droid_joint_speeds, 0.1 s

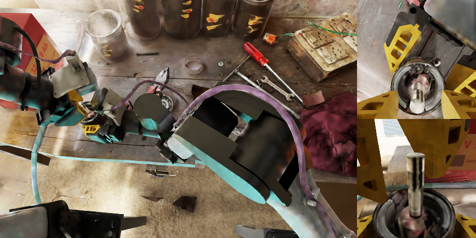R joints 56 141 68 71 -28 0, 255 259 69, 11 99 -3, 99 -11 -2, 59. L joints 14 79 56 -59 21 73, 254 264 117, 20 -32 -93, -86 -50 -1, 33. Camera 54 3 547, 39 8 -92, 9 -100 -5

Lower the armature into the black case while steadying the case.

[-0.01, -0.02, -0.05, 0.03, -0.01, 0.00, 0.14, -0.03, 0.06, 0.32, -0.38, -0.10, -0.03, 0.63]
